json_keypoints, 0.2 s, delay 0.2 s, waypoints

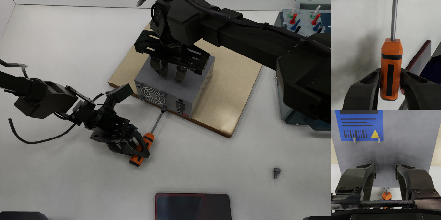R 388 6 124, 1 2 -100, -42 -90 -2, 28. L 229 82 40, -28 -66 -69, -30 -63 72, 24. Camera 22 -6 677, 44 4 -89, 2 -100 -4
{"right": {"points": [386.2, 3.9, 244.3, 398.1, 27.8, 124.9, 377.5, -16.0, 123.9]}, "left": {"points": [262.6, 161.5, 123.4, 222.1, 68.1, 56.1, 235.0, 95.5, 24.6]}}

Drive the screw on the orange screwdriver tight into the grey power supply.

{"right": {"points": [380.7, 8.0, 231.2, 389.8, 30.2, 111.0, 368.7, -15.2, 111.5]}, "left": {"points": [255.6, 136.2, 145.1, 230.6, 71.9, 46.4, 237.9, 87.6, 36.4]}}
